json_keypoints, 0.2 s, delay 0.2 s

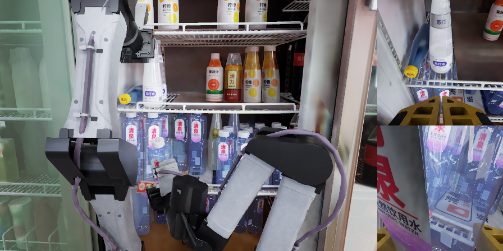R 225 92 337, 94 32 9, 30 -93 22, 60. L 206 151 668, 94 4 -34, 4 -100 0, 0. Camera -432 -16 651, 97 7 -22, 8 -100 0
{"right": {"points": [111.9, 53.1, 326.6, 213.2, 128.9, 328.5, 236.9, 54.6, 346.1]}, "left": {"points": [92.6, 147.1, 708.3, 205.9, 141.5, 668.0, 205.2, 161.4, 668.0]}}

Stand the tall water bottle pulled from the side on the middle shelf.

{"right": {"points": [138.1, 30.4, 384.9, 237.4, 90.0, 425.1, 252.5, 42.2, 427.4]}, "left": {"points": [92.8, 147.2, 708.0, 206.1, 141.6, 667.7, 205.4, 161.6, 667.7]}}
